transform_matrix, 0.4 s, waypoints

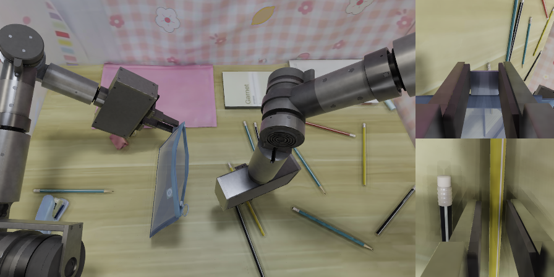R 374 -28 13, 0 0 -100, 35 -94 0, 14. L 532 146 86, -8 -81 -58, 15 -58 80, 16. Camera 212 81 586, 49 -4 -87, -4 -100 2
right matrix: 0.936 0.351 0.001 0.374 0.351 -0.936 -0.001 -0.028 0.001 0.002 -1.000 0.013; gripper: 0.014
left matrix: 0.986 0.150 -0.077 0.532 0.024 -0.580 -0.814 0.146 -0.167 0.801 -0.575 0.086; gripper: 0.016

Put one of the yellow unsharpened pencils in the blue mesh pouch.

right matrix: 0.937 0.348 0.002 0.373 0.348 -0.937 0.000 -0.027 0.002 0.001 -1.000 0.012; gripper: 0.013
left matrix: 0.985 0.153 -0.084 0.532 0.023 -0.591 -0.806 0.146 -0.173 0.792 -0.585 0.086; gripper: 0.000
